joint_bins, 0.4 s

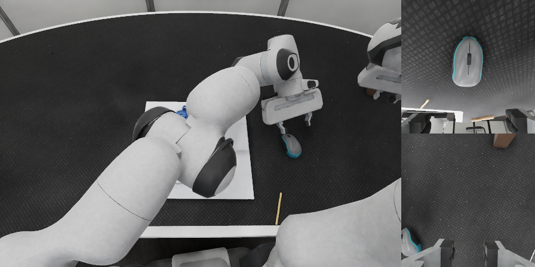R joints -16 4 -26 -133 2 137 26, 381 -590 223, 0 0 -100, -41 -91 0, 28. L joints -47 73 1 -40 -40 85 -7, 391 -360 100, -72 -15 -68, 21 -98 0, 70. Camera -11 13 809, 51 -8 -86, -14 -99 0

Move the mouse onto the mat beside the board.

128 128 128 128 128 128 128 94 128 128 128 128 128 128 128 228
